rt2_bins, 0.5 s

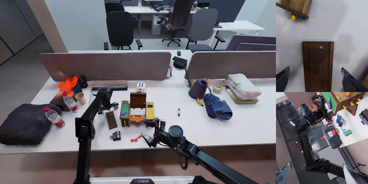R 247 -11 267, 54 81 -23, -45 4 -89, 82. L 498 247 60, 16 6 -98, 34 -94 0, 83. Camera -57 29 865, 69 -2 -72, -2 -100 1

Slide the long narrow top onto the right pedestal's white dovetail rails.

0 128 128 127 128 128 128 15 130 128 109 128 128 128 15
